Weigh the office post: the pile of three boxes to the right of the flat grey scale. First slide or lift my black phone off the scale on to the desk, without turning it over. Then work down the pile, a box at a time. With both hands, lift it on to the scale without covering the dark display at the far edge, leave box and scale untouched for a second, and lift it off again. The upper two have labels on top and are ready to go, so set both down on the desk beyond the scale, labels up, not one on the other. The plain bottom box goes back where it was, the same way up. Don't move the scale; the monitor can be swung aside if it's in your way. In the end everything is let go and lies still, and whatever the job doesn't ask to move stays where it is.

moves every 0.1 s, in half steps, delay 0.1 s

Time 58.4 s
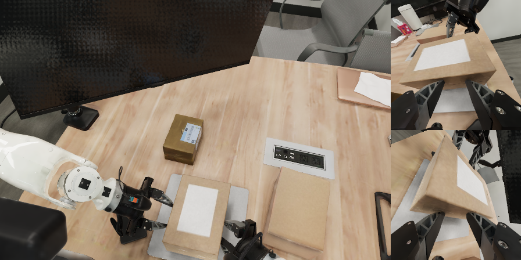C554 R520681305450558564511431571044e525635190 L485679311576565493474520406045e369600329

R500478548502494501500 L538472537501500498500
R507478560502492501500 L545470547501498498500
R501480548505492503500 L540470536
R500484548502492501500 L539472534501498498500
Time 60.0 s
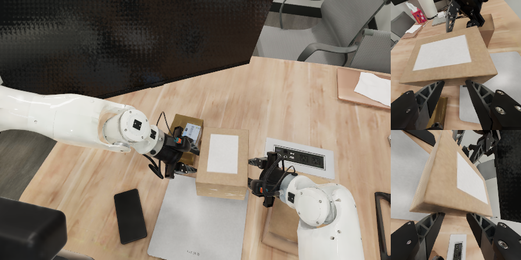C554 R539674348451562562503430572044e555638230 L504672350568573505486520403045e388596337

R500500563501492498500 L548482542501496502500e543510506
R496498557504494499500 L545482539502496499500e539510505
R494502558504494499500 L544486537500496500500
R494508564501492498500 L545492539501494502500
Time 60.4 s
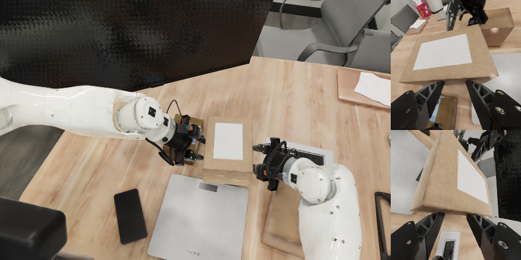C554 R544675359453563561500430572044e556639242 L509672360564577510490521403045e396596338

R490504559502492499500 L542492536501494502500
R488506560504492499500 L542496536501494502500
R488514566503492497500 L541502540499492504500
R484512559503492497500 L539502534499494504500
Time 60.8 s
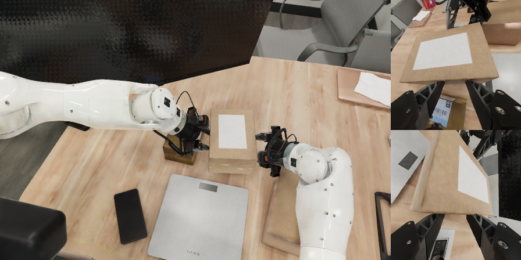C554 R548678373455566561495430572044e553640257 L513675372557581515496521402045e406597338

R482516559503494497500 L537508533499494504500
R481524564503494495500 L538514537500492506500
R476538553503492497500 L533530528501494504500
R475546536504492501500 L531538514500498500500
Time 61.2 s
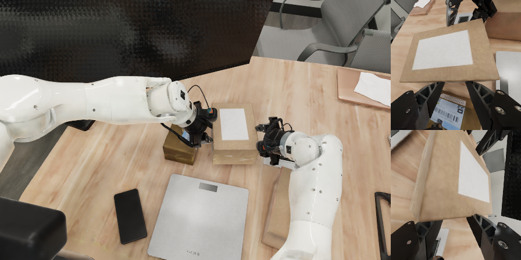C554 R550682382459568561491430571044e550640267 L515679380550585518500521402045e415599337

R472532517501494504500 L526524497
R473526508501494504500 L524518491e515526494
R477526507502494501500 L522522491501502496500
R476524503 L523518487
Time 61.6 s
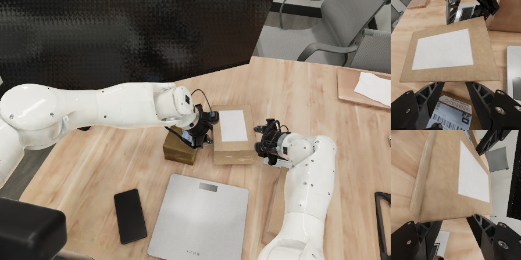C554 R551690385459568561490430571044e548640272 L515687382548586519501521402045e420603335

R484510503501496502500 L518502491
R488504501501498502500 L511498495499502498500
R494502502 L501498498
R501498504502498499500e509490502 L498500499500500500500
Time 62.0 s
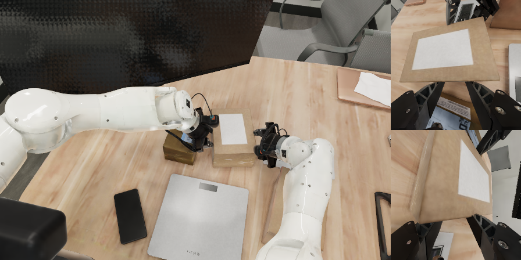C554 R551693384459568560490431572044e547640272 L516689381548586518501520402045e420605335

R503496503e510490499 L498498499
R507498502 L496498499
R511500501 L491498498
R511498501 L490498501
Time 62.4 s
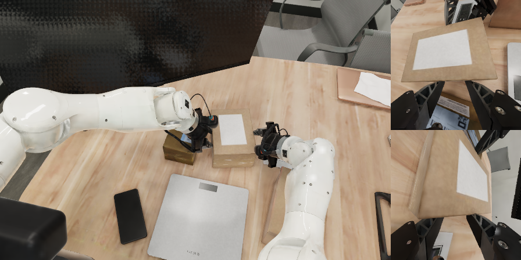C554 R551692385458568561490430571044e548639272 L515689381548586518501520402045e419605335

R511500501 L489498499
R513500502 L489498499
R511500501 L494500500
L498500501
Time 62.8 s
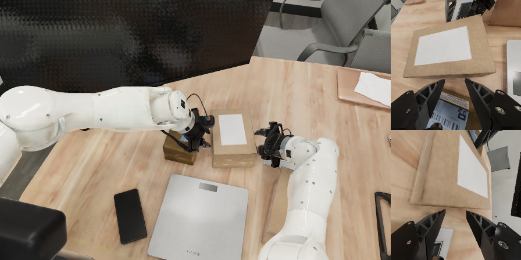C554 R554692385458568561490430571044e548638273 L512689381548586518501520402045e417605336

hold
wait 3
R502476501499506504500 L496474499501494498500
R509452502498510509500 L491450498501488498500
R512420497502506506500 L498422494499492498500
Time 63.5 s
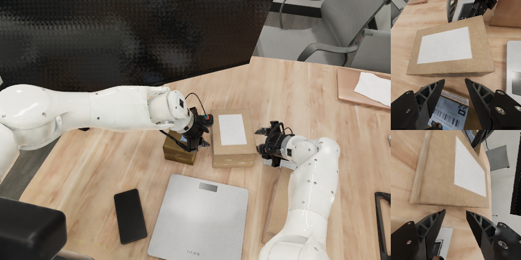C554 R555688385458567562495431572044e550638272 L511685382548585521506521402045e414602337

R510404493 L505410490
R515414481507502502500 L514426485503500503500
R524434468511502503500 L518452476504500507500
R520468469507502502500 L516476477
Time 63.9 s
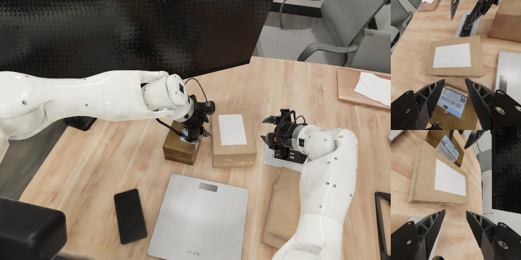C554 R557673383458564565497428569044e553636268 L511672380546586523507522403045e412596337

R521474465507502502500 L520488475503500503500
R528472454510502505500 L522496469504500507500
R537470449511504503500 L529496456504502507500e533480492
R533474449511504503500 L529500458504502505500e533478492
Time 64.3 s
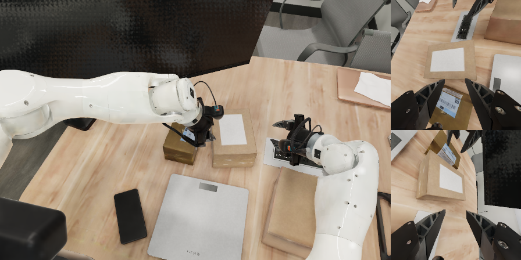C554 R563667375458558569501424564044e557635258 L515670374542587525507524403045e416595337

R534476444509502504500 L528502461506504507500
R534478446507504502500 L527506457504504505500
R534480446507504502500 L533508451502504501500
R534484440505502503500 L538512445504506499500e536490489
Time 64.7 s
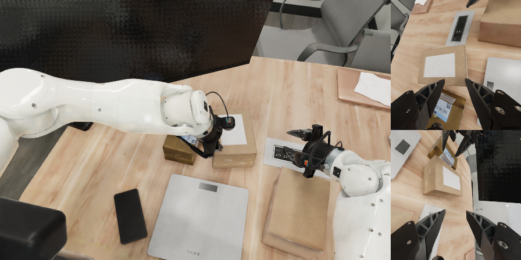C554 R570662364458552574504419559044e560633246 L521670367540588528504528404045e422592335

R536488444502504501500 L539514443502508499500e538484487
R532494447 L535518450504510499500
R530498445497502503500 L541524448502510493500
R529500450497504503500 L541526446502510493500
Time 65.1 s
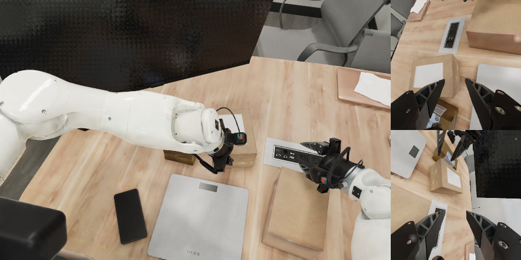C554 R577659351459550576507419558044e562629235 L530673355544585527499530405045e428592333

R531508449494504502500 L538528445501512489500e521510492
R528516446492504500500 L539530443500516487500e517512493
R529514450492504500500 L532532447499516490500
R527516444492506502500 L529524450499516488500
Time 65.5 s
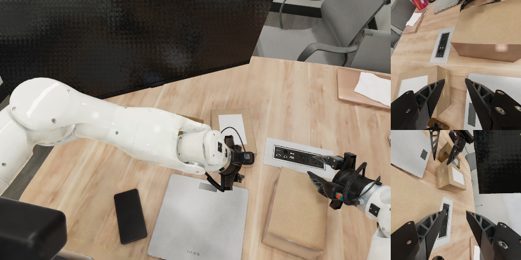C554 R583662341460553575510421561044e561627228 L538678344554581523493531405045e431596332

R529518437494508502500 L523524451498518486500
R526520438496508501500 L519522453497518488500
R524518441496508501500 L512520461497518488500
R526518438496510501500 L508514464499518488500
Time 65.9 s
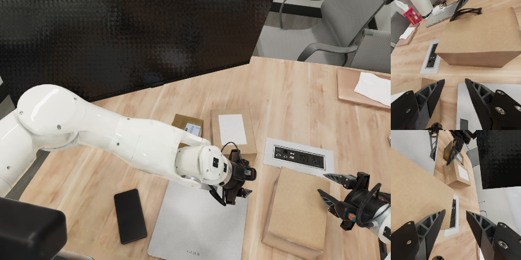C554 R589665331464555575514423563044e559627222 L543681336563576515485531406045e431599332

R522518439498510501500 L503516468497518490500
R519518442498508501500 L502512472497516490500
R519514451499508498500 L498508480497514490500
R517512458499506498500 L497508482498512492500
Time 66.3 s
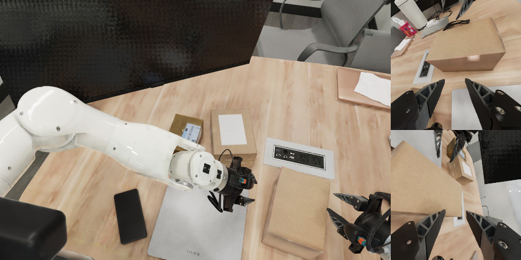C554 R593669319469556577519424563044e555630216 L544682331571570506476531408045e429601332

R511510466500504500500 L496508487498510494500
R509506474500504500500 L497506488497508497500
R508506479 L497504490498506499500
R507506481500504500500 L498504492499504498500
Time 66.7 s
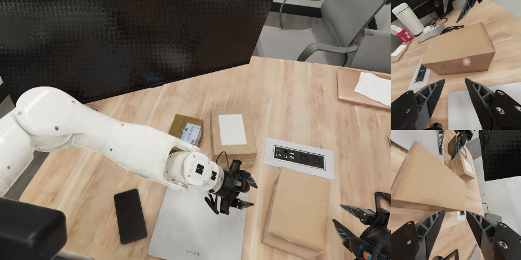C554 R595670313471556578520424562044e552632212 L544683328574567500471531409045e427602333

R506506484 L496504495499504498500e492512502
R504506486 L496504495e492512502
R503502489500502500500 L500502494499504498500
R503504489 L500500494
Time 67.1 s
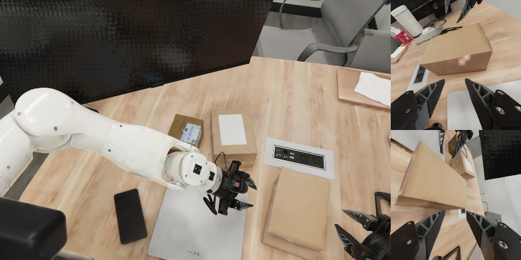C554 R597671310473555579522424561044e551632211 L544683327575566498469532410045e426603333

R503504489 L499502496498504499500
R504502491 L497504497
R502502493 L498504501
R501502496
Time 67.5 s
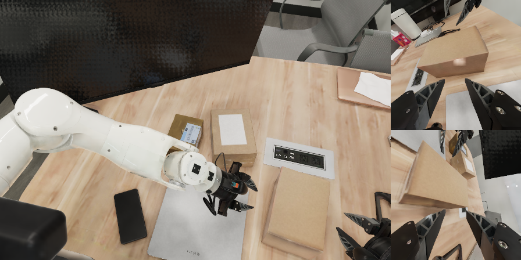C554 R597672308473556579522424561044e550633210 L544683326575566495468531410045e427603333

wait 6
R490528503493500496500 L519506492501506502500
R483554505485498492500 L538512487503512503500
R480566510484500494500 L545512485502508501500
R486566510487502498500 L538514489
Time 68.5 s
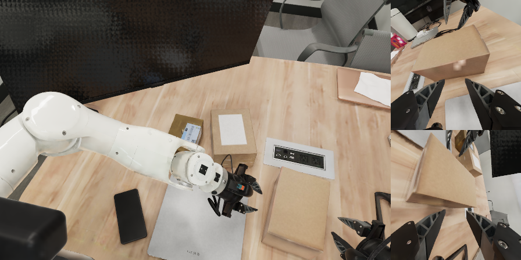C554 R596680308475562574519428567044e549634211 L548685324574567493463531412045e431604331

R490546507492502500500 L524512491
R482526509496502501500e499498496 L528508488
R473520514496502499500e495498491 L536504487e523526481
R466514512 L534498482499500498500e520526484
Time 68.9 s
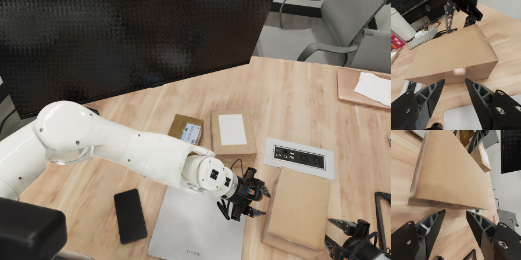C554 R593688309477567571521432570044e548636211 L554687322574567493463531413045e436607328

R469500513502496501500 L530492481497500497500
R480496510 L519490486
R486494508 L513486488499502496500
R488482508 L509476487
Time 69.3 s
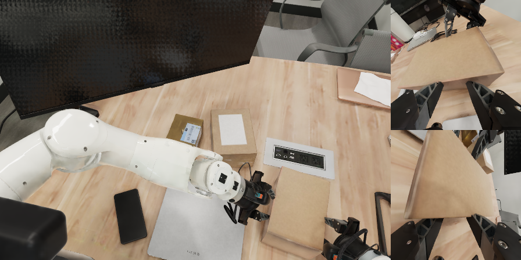C554 R589689310477567570521433571044e547637210 L558687321574567493463531413045e439610326

R490472507 L509464487
R492460507e511476488 L511452486e490496507
R492456507e513474488 L511446486e488496508
R490472507 L510462485496502495500
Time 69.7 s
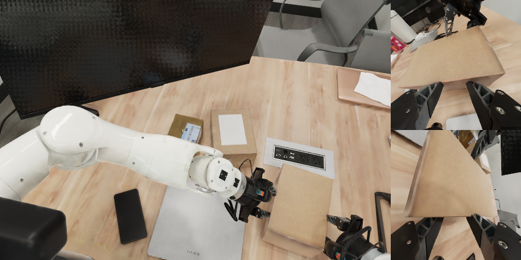C554 R589684311477567571521432571044e548634209 L558682321574567493463532413045e438609327

R489490505 L508480485
R489496505 L508488485
R489496505 L508486485
R489496505 L508486485
R490496507 L509488487
R490496507 L509488487
R489496505 L509488487
R465492502501492504500 L488482481501500502500
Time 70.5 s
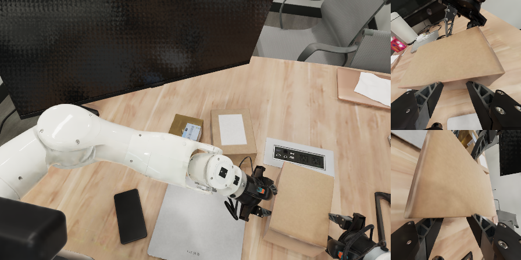C554 R589682311477567571521432571044e548633208 L558680321574567493463531412045e435608328

R441488499502488506500 L465478475502496506500
R425486493504486507500 L449474467502496508500
R418484491505486509500 L442472465503496510500
R429486494504488507500 L453472468504496507500
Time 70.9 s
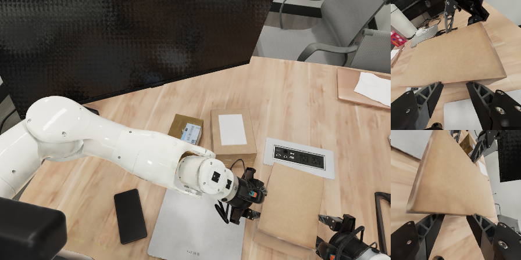C554 R579680309470565570519433571044e546633205 L548679319569572498465531411045e431606331

R429486494504486507500 L453472468504496505500e467498514
R421484492502484508500 L445474468502496508500e462500513
R427486492502486508500 L451474468502496506500
R427486494504488507500 L452476470502496506500
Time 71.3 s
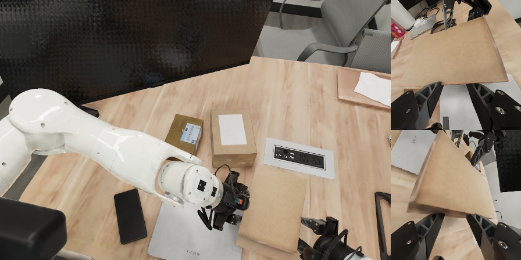C554 R566678306461563568517433572044e541632200 L534677316562579505468531411045e422605334

R421486492505486509500 L445476470502494508500
R427486494502486508500 L452476472502496506500
R427490494502486508500 L452478472502496506500e483466507
R419490495505484509500 L445480475502494506500e483458507
